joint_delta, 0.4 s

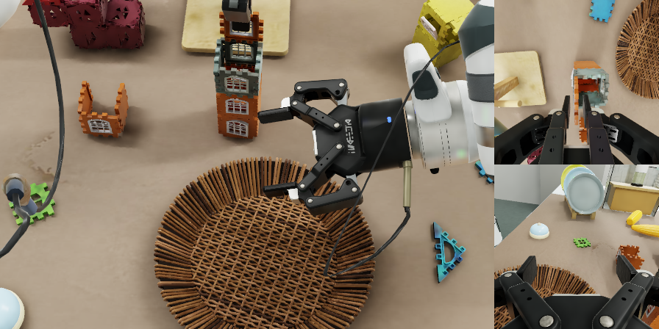R joints 4 1 15 -139 93 112 -145, 416 3 168, -6 96 -26, 99 9 13, 87. L joints -14 31 -27 -73 14 98 57, 594 32 195, -2 0 -100, -100 9 2, 19. Camera -7 2 867, 50 2 -86, 4 -100 0

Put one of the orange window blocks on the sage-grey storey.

R531419585549031721728501 L500500500500500500500501
